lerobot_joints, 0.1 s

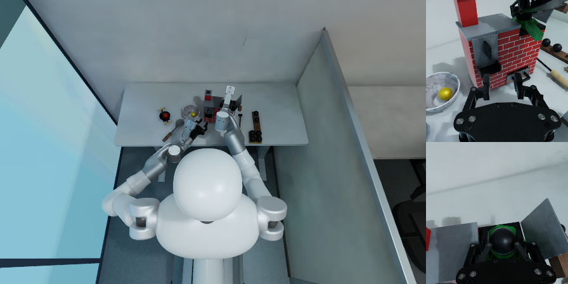R joints 45 -2 -29 -79 53 45 -66, 661 -114 187, 84 -21 -50, -24 -97 0, 40. L joints -30 40 52 -105 -48 11 14, 546 34 150, 83 -54 -14, -55 -84 0, 33. Camera -129 -11 1228, 46 -1 -89, 0 -100 1
{"right_j1.pos": 45.1, "right_j2.pos": -2.3, "right_j3.pos": -29.4, "right_j4.pos": -78.7, "right_j5.pos": 53.2, "right_j6.pos": 45.4, "right_j7.pos": -66.5, "right_grip.pos": 56, "left_j1.pos": -30.0, "left_j2.pos": 39.7, "left_j3.pos": 52.2, "left_j4.pos": -104.5, "left_j5.pos": -48.1, "left_j6.pos": 10.8, "left_j7.pos": 14.2, "left_grip.pos": 47}

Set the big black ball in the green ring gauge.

{"right_j1.pos": 45.5, "right_j2.pos": -1.0, "right_j3.pos": -30.5, "right_j4.pos": -78.8, "right_j5.pos": 55.0, "right_j6.pos": 44.5, "right_j7.pos": -67.0, "right_grip.pos": 75, "left_j1.pos": -30.0, "left_j2.pos": 39.7, "left_j3.pos": 52.2, "left_j4.pos": -104.5, "left_j5.pos": -48.1, "left_j6.pos": 10.8, "left_j7.pos": 14.2, "left_grip.pos": 48}
